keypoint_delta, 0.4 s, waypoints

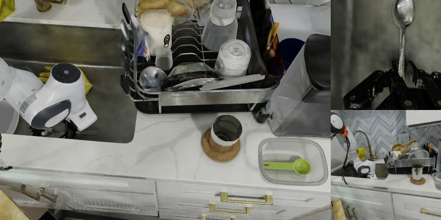R -312 939 397, -21 98 -5, 0 5 100, 26. Camera 963, 0 89 45, 100 -1 0

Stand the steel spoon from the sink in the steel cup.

R500511501500500505500499496
